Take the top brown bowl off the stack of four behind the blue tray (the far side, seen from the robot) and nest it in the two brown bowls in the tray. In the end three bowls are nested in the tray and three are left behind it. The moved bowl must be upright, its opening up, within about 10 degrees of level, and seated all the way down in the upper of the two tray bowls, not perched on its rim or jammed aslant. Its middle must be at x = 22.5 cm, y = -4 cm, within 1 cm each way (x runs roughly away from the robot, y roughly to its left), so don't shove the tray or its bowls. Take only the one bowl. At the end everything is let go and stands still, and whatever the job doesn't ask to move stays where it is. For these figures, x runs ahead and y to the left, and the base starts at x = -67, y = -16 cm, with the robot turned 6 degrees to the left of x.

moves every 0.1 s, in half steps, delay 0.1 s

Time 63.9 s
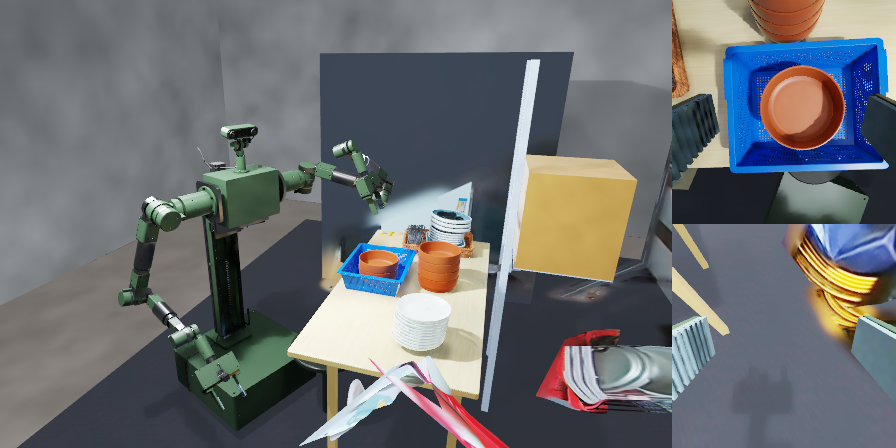C521 R407785562555568451431503427086e301725647 L544649692538591484462500408086e557636751 E500510

hold
hold
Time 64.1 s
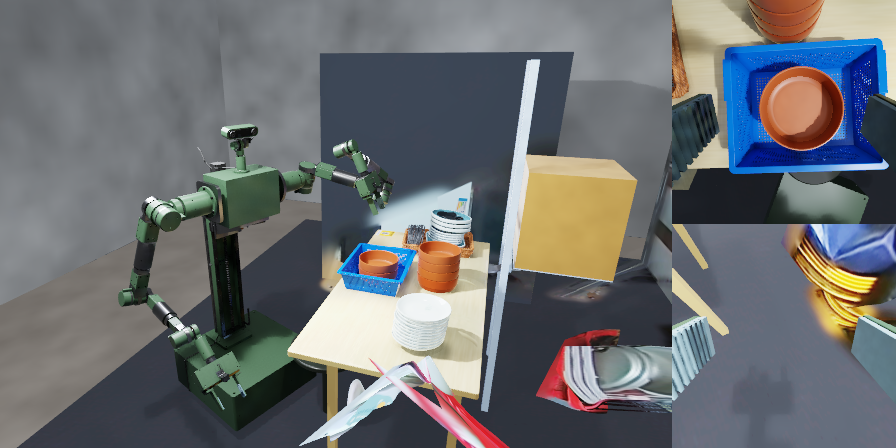C521 R407785562555568451431503427086e301725647 L544649691538591484462500408086e557636750 E500510

E680623
E680623
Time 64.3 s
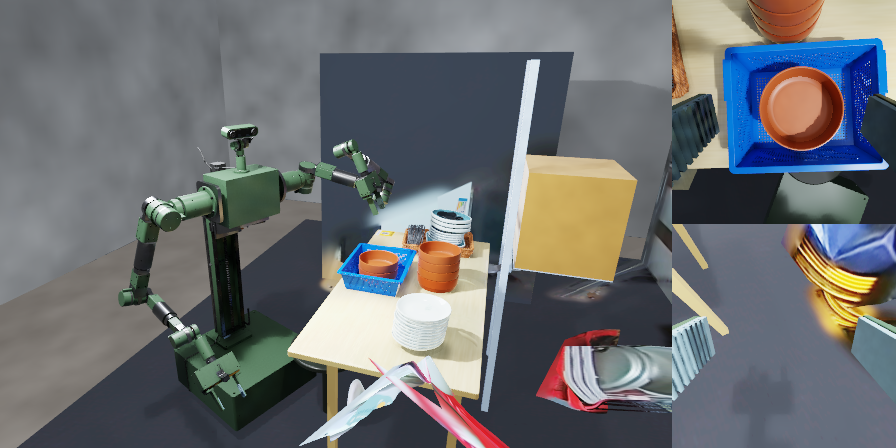C521 R407785562555568451431503427086e301725647 L544649691538591484462500408086e557636750 E506515

E634576
E562519
